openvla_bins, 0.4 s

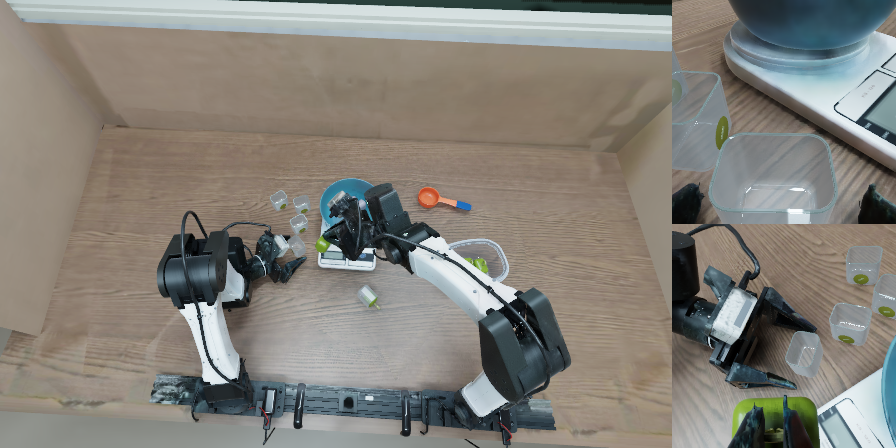R -16 26 831, -77 5 63, 49 -59 64, 10. L -113 68 986, 76 -36 54, 60 71 -37, 72. Camera 928, 0 -46 -89

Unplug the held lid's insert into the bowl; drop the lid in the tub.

137 124 125 115 154 169 0 113 127 91 125 132 125 202
